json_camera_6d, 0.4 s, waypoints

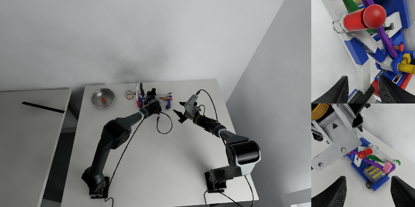R 133 25 1012, -64 -33 70, 64 -74 24, 56. L -42 -40 1117, -14 -24 96, -32 93 18, 39. Camera 1029, -1 -57 -82
{"right": {"position": [0.133, 0.025, 1.012], "rotation": [-0.438, -0.594, -0.674, 0.635, -0.735, 0.235], "gripper": 0.056}, "left": {"position": [-0.042, -0.040, 1.117], "rotation": [0.937, 0.282, 0.204, -0.320, 0.930, 0.182], "gripper": 0.039}}

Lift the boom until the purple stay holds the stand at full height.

{"right": {"position": [0.133, 0.025, 1.012], "rotation": [-0.438, -0.595, -0.674, 0.635, -0.735, 0.237], "gripper": 0.056}, "left": {"position": [-0.051, -0.049, 1.156], "rotation": [0.938, 0.279, 0.204, -0.317, 0.930, 0.185], "gripper": 0.039}}
